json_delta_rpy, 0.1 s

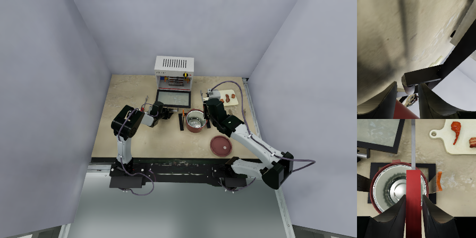R 302 -150 233, 84 12 -52, 14 -99 0, 18. L 415 56 25, 68 -38 -62, 66 -4 75, 28. Camera -156 20 979, 47 -1 -88, 1 -100 2

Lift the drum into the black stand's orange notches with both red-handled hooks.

{"right": {"grip": 0.00}, "left": {"position": {"x": -7.7, "y": 8.6, "z": 8.7}, "rotation": {"roll": 1.6, "pitch": -1.0, "yaw": -0.8}}}
